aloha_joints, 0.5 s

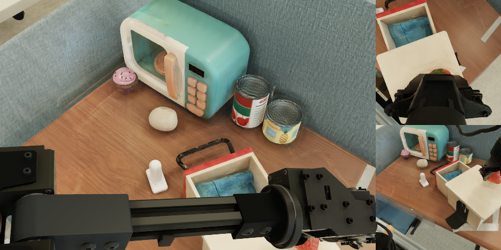R joints -37 10 8 24 69 -94, 305 -158 139, 23 24 -95, 72 -69 0, 38. Camera 60 -192 600, 47 41 -78, 66 -75 0
[-0.640, 0.174, 0.141, 0.417, 1.211, -1.633, 0.79]

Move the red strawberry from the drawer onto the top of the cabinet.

[-0.648, 0.183, 0.168, 0.434, 1.172, -1.653, 0.00]
